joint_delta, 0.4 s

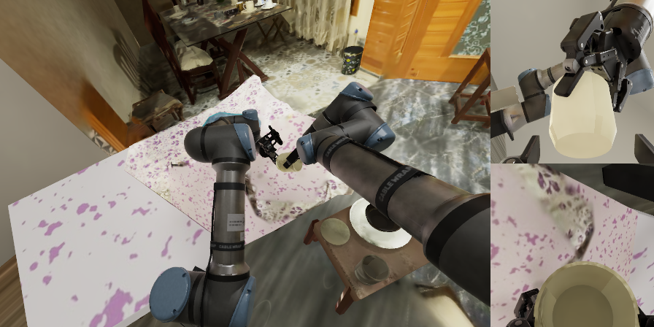R joints -51 -119 -87 -56 126 152, 516 149 204, -29 53 -79, -86 21 46, 76. L joints -71 -155 -55 -174 59 117, 537 199 187, -57 -74 35, 0 42 91, 87. Camera 70 2 785, 51 41 -75, 41 -89 -20

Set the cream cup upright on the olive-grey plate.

R500500500500500500460 L503493516492503498501
